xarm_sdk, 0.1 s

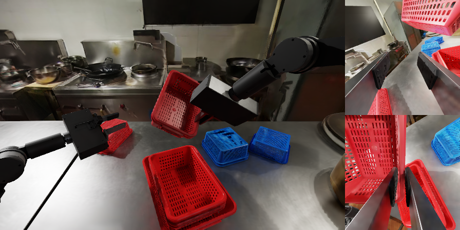R 593 -76 293, 50 42 -76, -1 -87 -49, 10. L 638 215 255, 68 -73 -5, -68 -62 -39, 45. Base. Camera 134 -3 580, 86 3 -51, 3 -100 -1
right.set_servo_cartesian([593.2, -75.6, 292.8, -147.1, -25.4, -16.4])
right.set_gripper_position(98)
left.set_servo_cartesian([637.6, 215.4, 255.0, -97.5, -66.8, -130.0])
left.set_gripper_position(442)
base.move(0.0, 0.0, 0.0)

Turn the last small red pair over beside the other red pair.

right.set_servo_cartesian([607.9, -71.6, 301.1, -139.9, -27.1, -24.6])
right.set_gripper_position(0)
left.set_servo_cartesian([633.9, 186.8, 269.4, -85.0, -75.6, -145.3])
left.set_gripper_position(425)
